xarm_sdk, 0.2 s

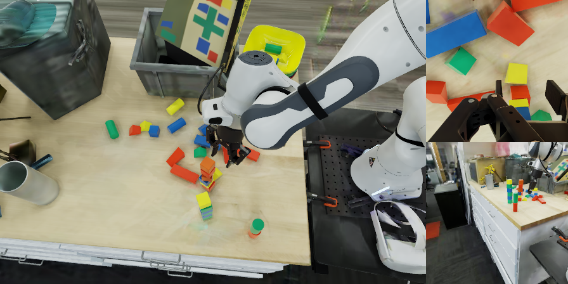R 510 33 71, 16 25 -95, -80 60 2, 54. Camera 508 364 824, 4 -45 -89, -100 -8 0
arm.set_servo_cartesian([509.6, 33.0, 70.7, 178.8, 17.4, -127.1])
arm.set_gripper_position(526)

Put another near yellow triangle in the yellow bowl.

arm.set_servo_cartesian([512.5, 39.8, 69.3, 178.9, 18.3, -127.5])
arm.set_gripper_position(524)
